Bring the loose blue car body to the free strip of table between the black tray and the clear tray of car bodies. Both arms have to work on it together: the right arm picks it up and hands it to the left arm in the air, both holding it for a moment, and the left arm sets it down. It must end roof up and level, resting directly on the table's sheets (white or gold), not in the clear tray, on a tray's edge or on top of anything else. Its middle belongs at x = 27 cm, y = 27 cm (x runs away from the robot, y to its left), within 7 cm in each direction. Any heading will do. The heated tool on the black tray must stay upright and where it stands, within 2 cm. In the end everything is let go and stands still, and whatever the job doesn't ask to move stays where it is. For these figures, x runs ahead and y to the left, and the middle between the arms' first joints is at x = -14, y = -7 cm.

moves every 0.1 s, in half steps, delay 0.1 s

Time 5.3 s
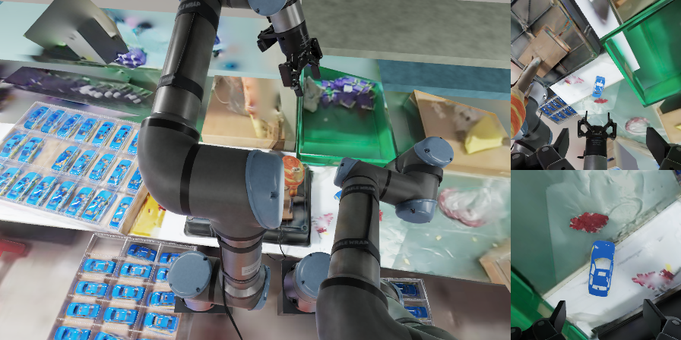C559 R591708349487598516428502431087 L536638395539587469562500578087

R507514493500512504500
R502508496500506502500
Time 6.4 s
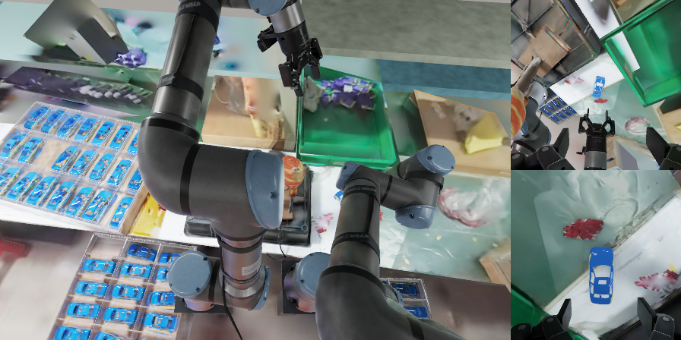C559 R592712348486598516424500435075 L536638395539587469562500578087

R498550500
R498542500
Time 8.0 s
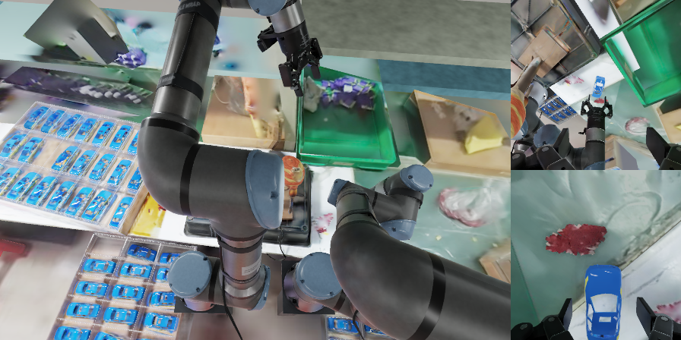C559 R591734348486598516424500435075 L536638395539587469562500578087

R498534500
R500526500
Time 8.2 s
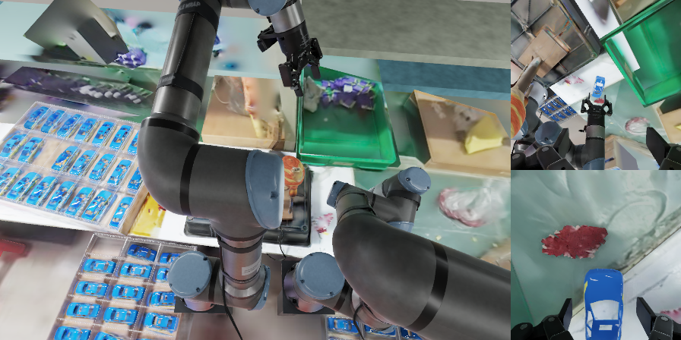C559 R591737348486598516424500435075 L536638395539587469562500578087

R500518500498500500460
R500512500498500500460
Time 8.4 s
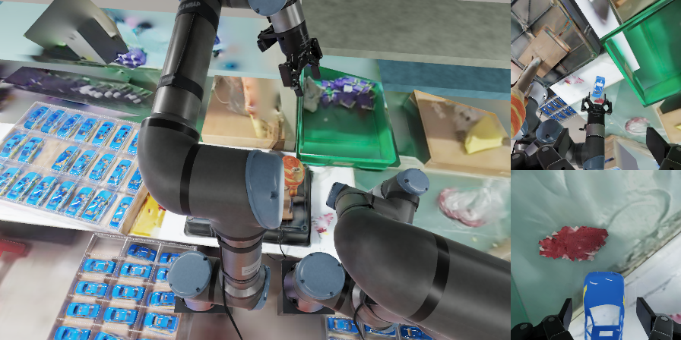C559 R591738348486598516424500435075 L536638395539587469562500578087

R500508500498500500460
R498504500
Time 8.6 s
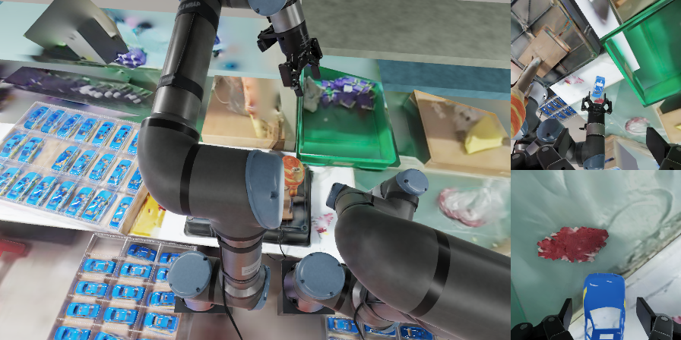C559 R591739348486598516424500435068 L536638395539587469562500578087

R498502502500500500460
R498502502500500500460
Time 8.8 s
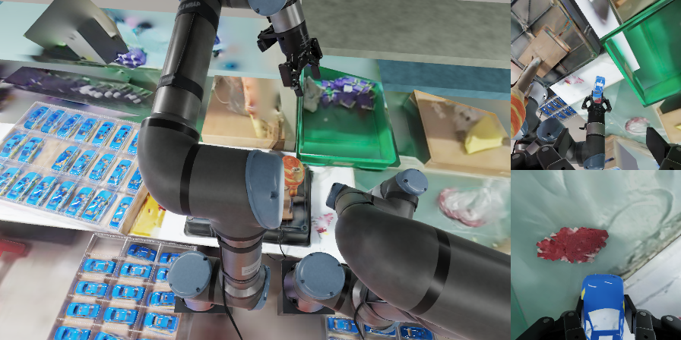C559 R591739348486598516424500435047 L536638395539587469562500578087

R500498500500500500460
R500494500500500500460
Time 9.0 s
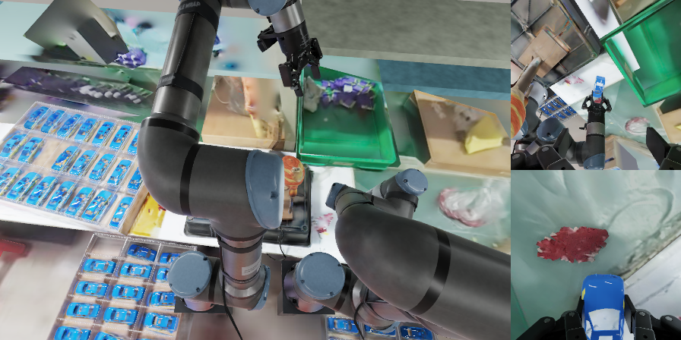C559 R591739348486598516424500435046 L536638395539587469562500578087

R500482500500500500460
R500470500
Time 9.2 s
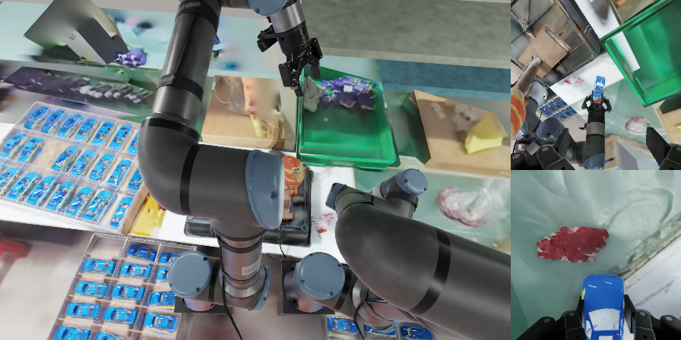C559 R591739348486598515424500435046 L536638395539587469562500578087

R500458502
R500452502
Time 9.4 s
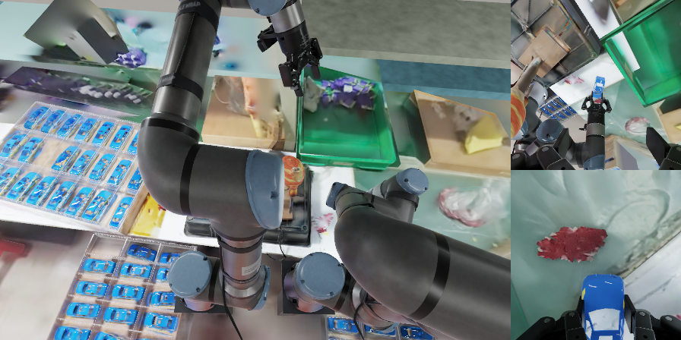C559 R591737348486598515424500435046 L536638395539587469562500578087

R500450502
R500448502
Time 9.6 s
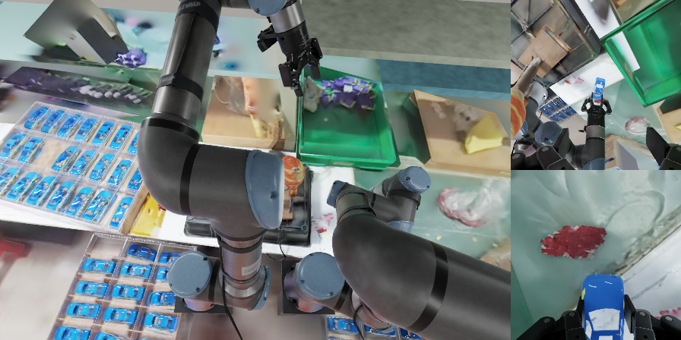C559 R591734348486598516424500435046 L536638395539587469562500578087

R500448502
R500456502
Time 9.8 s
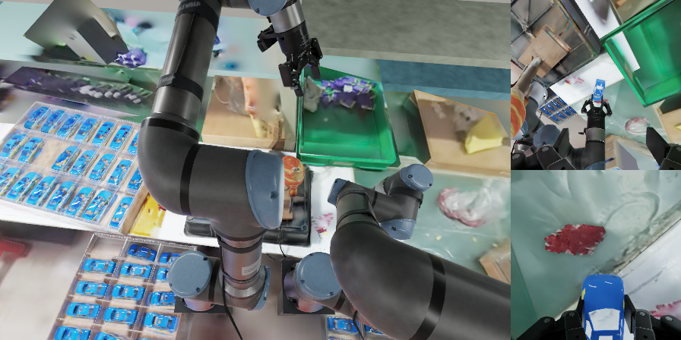C559 R591731348486598516424500435046 L536638395539587469562500578087

R500468502
R500480502
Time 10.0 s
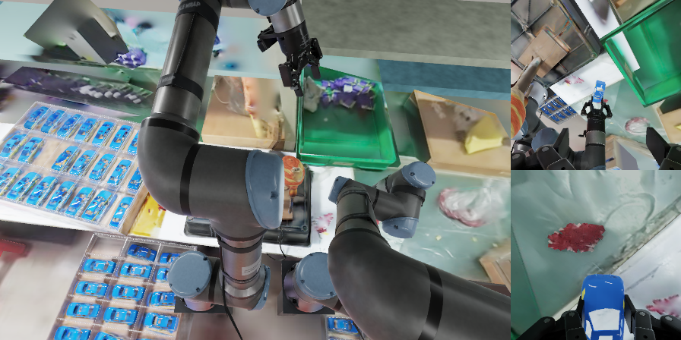C559 R591729348486598516424500435046 L536638395539587469562500578087

R500488502
R500494502
